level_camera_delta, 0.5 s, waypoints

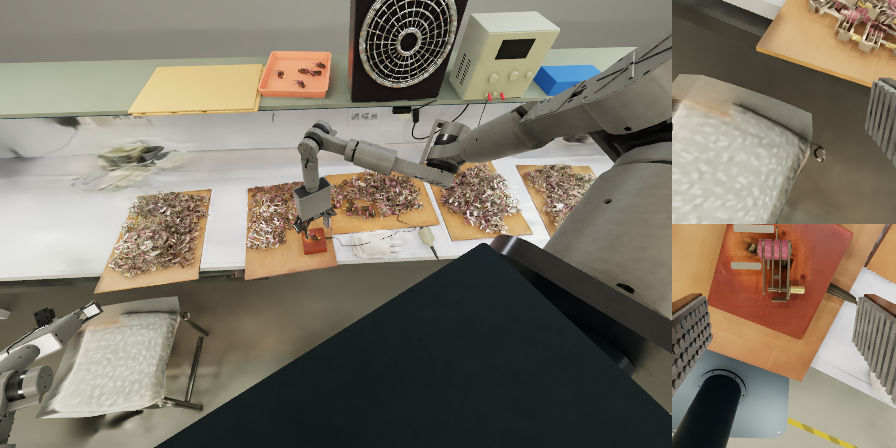R -64 728 495, -1 100 0, 85 0 53, 66. L -683 725 232, -38 68 63, 86 0 51, 81. Base. Head -31 54. Camera 833, 0 81 58, 100 0 0

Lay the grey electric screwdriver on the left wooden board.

R660535512486523509502 L500500499 B500500500 E501499
